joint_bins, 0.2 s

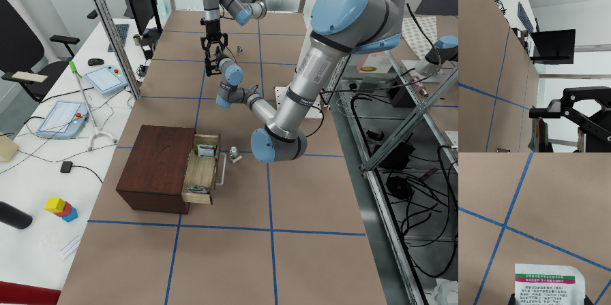R joints 45 -40 99 -102 131 129, 494 -41 280, -8 25 -96, -93 -36 -1, 70. L joints -34 -124 -87 -179 -100 -111, 484 -8 303, 32 -91 -26, 8 -25 96, 4. Camera 383 1111 1008, 2 -58 -82, -100 -4 0

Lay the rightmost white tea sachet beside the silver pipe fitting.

128 128 128 130 128 128 88 128 128 128 128 128 128 9
